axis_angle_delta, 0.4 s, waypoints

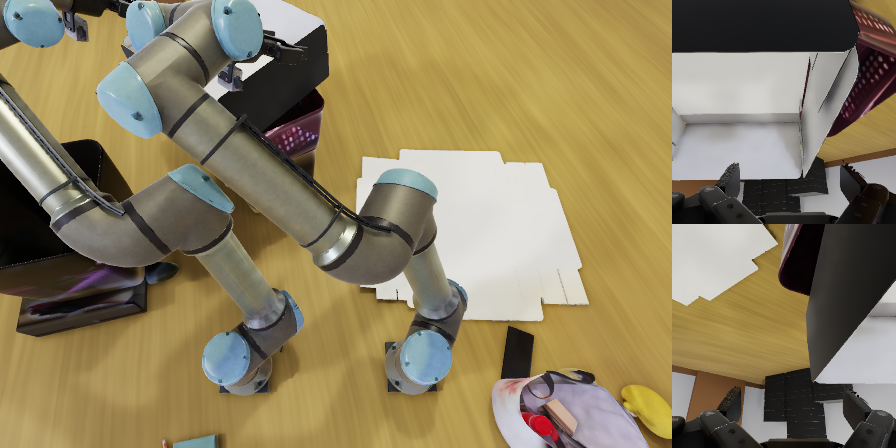R 569 71 641, 67 -54 -51, 63 78 0, 88. L 700 401 641, 63 -51 -59, 63 77 0, 87. Camera -110 -25 1092, 48 0 -88, 0 -100 0

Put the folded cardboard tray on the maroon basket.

done
